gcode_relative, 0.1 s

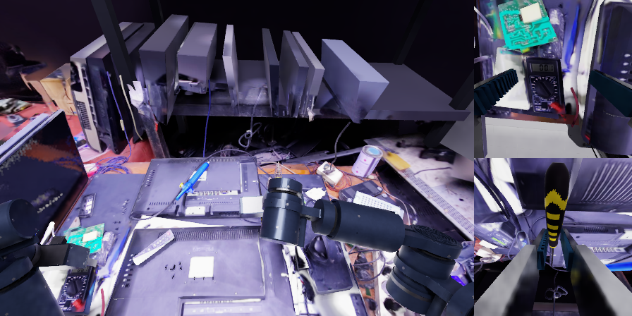R 546 -79 110, 41 3 -91, -5 100 0, 16. L 393 436 114, 28 4 -96, 7 -100 -2, 89. Base. Camera 151 -1 719, 73 1 -68, 0 -100 -1

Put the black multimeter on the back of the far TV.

T1 G91 G1 X0.0 Y0.0 Z0.0 A0.0 B0.0 C0.0 S1.8
T2 G91 G1 X-10.0 Y4.4 Z-6.4 A-0.6 B1.4 C2.0 S90.0
